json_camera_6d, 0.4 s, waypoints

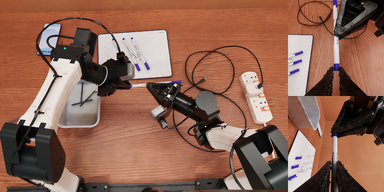R 22 -29 784, -86 -46 21, -1 -40 -92, 8. L -53 -33 782, 71 26 66, 4 92 -40, 7. Camera 905, 0 -35 -93
{"right": {"position": [0.022, -0.029, 0.784], "rotation": [-0.510, 0.789, -0.343, -0.007, -0.402, -0.915], "gripper": 0.008}, "left": {"position": [-0.053, -0.033, 0.782], "rotation": [0.707, -0.305, -0.638, 0.037, 0.917, -0.397], "gripper": 0.007}}

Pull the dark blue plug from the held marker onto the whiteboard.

{"right": {"position": [0.035, -0.034, 0.795], "rotation": [-0.565, 0.751, -0.341, -0.016, -0.423, -0.906], "gripper": 0.002}, "left": {"position": [-0.095, -0.034, 0.789], "rotation": [0.753, -0.291, -0.591, 0.070, 0.927, -0.367], "gripper": 0.001}}
